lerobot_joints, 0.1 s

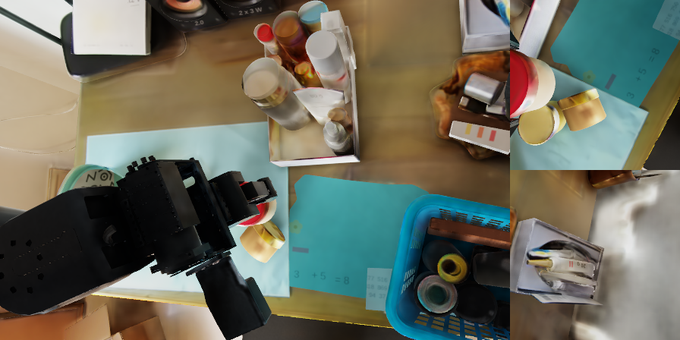R joints 10 -10 -15 -115 7 46 36, 468 -331 163, 80 23 -56, 28 -96 0, 107. L joints -56 31 -97 -120 -43 30 -88, 303 31 151, 9 5 -99, -45 89 0, 62. Camera 290 -186 691, 10 35 -93, 4 -94 -35
{"right_j1.pos": 9.9, "right_j2.pos": -10.3, "right_j3.pos": -15.3, "right_j4.pos": -115.2, "right_j5.pos": 6.9, "right_j6.pos": 45.9, "right_j7.pos": 36.0, "right_grip.pos": 100, "left_j1.pos": -55.9, "left_j2.pos": 31.5, "left_j3.pos": -97.0, "left_j4.pos": -120.0, "left_j5.pos": -43.4, "left_j6.pos": 29.7, "left_j7.pos": -87.9, "left_grip.pos": 58}

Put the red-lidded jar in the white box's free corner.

{"right_j1.pos": 9.9, "right_j2.pos": -10.3, "right_j3.pos": -15.3, "right_j4.pos": -115.2, "right_j5.pos": 6.9, "right_j6.pos": 45.9, "right_j7.pos": 36.0, "right_grip.pos": 100, "left_j1.pos": -57.8, "left_j2.pos": 26.0, "left_j3.pos": -97.1, "left_j4.pos": -113.2, "left_j5.pos": -40.7, "left_j6.pos": 29.5, "left_j7.pos": -87.0, "left_grip.pos": 19}
